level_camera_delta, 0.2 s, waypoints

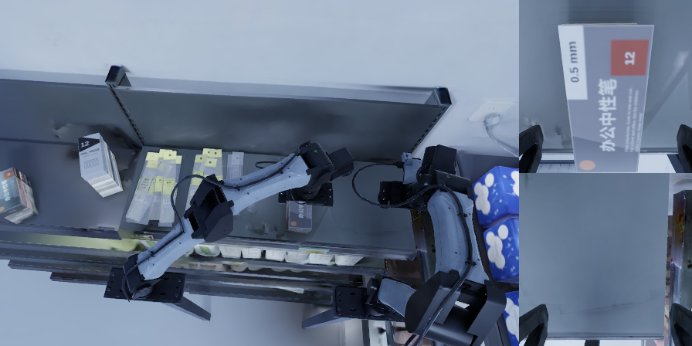R 387 792 345, 2 95 32, 100 0 -7, 91. L 136 839 359, 2 100 8, 100 -1 -7, 98. Camera 930, 1 88 47, 100 -1 0

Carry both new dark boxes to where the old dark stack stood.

R500500500500500500501 L502550498498499503501
